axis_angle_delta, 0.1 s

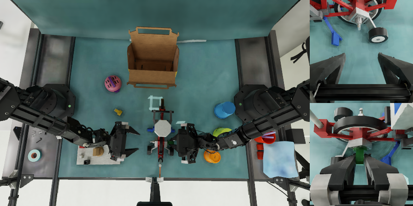R -165 -79 52, 1 67 -75, 100 -2 -1, 11. L -161 81 50, -5 -76 -65, -100 9 -3, 54. Camera -152 -1 784, 21 0 -98, 0 -100 0

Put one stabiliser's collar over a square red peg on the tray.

right position: 0.0 0.0 0.0; rotation: 0.13 -0.54 0.83 0.1; gripper: 0.0
left position: -1.9 -1.6 0.1; rotation: -0.88 0.21 0.43 5.1; gripper: 5.4
